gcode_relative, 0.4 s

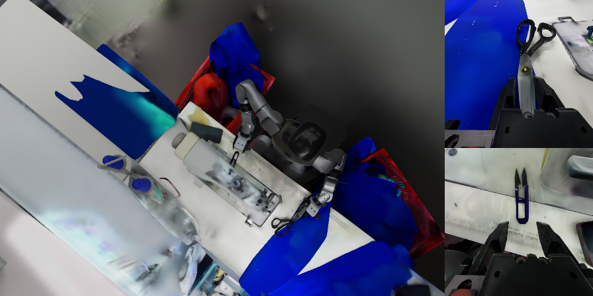R 129 -193 30, 61 15 -78, 24 -97 -1, 46. L 198 248 16, 80 -12 -59, -13 -99 3, 27. Camera 373 -112 1451, -14 -11 -98, -62 79 0

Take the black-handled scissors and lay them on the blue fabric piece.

T1 G91 G1 X0.2 Y1.8 Z0.5 A0.3 B-0.1 C0.1 S45.7
T2 G91 G1 X1.0 Y-0.3 Z0.7 A0.4 B0.0 C-0.3 S42.3
